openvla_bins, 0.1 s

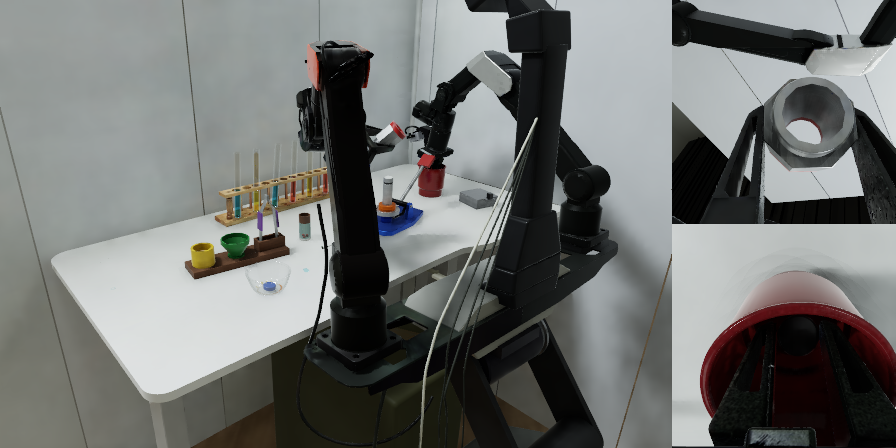R 278 -143 1498, -14 84 53, 77 -24 59, 23. L 107 -182 1088, 86 -5 51, -36 -76 54, 42. Camera 501, 0 -92 -39

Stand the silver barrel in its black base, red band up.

128 128 128 128 128 128 102 128 128 128 128 128 128 81
